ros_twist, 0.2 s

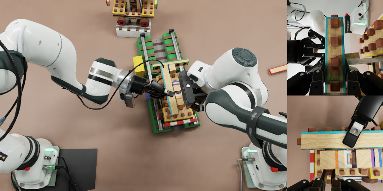R 188 -155 212, -3 25 -97, 99 16 1, 13. L 216 -85 213, -34 -94 2, 0 -2 -100, 32. Camera -93 19 1035, 35 1 -94, 0 -100 -1

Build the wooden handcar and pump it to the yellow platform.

right_twist: {linear: {x: 0.000, y: 0.019, z: 0.006}, angular: {x: 0.05, y: 0.00, z: 0.04}}
right_gripper: {position: 0.031}
left_twist: {linear: {x: 0.001, y: -0.014, z: 0.004}, angular: {x: -0.05, y: 0.01, z: 0.01}}
left_gripper: {position: 0.000}
